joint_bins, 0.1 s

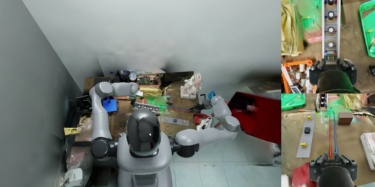R joints -24 26 -44 53 29 19 -62, 417 -458 35, 14 55 -82, 97 -25 0, 20. L joints 155 81 -69 -69 -53 25 40, 508 58 57, 0 -1 -100, -97 25 0, 35. Camera -193 9 1502, 49 -1 -87, -6 -100 -2

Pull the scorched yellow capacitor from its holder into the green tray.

128 128 128 128 128 128 128 51 129 128 128 129 128 128 128 89
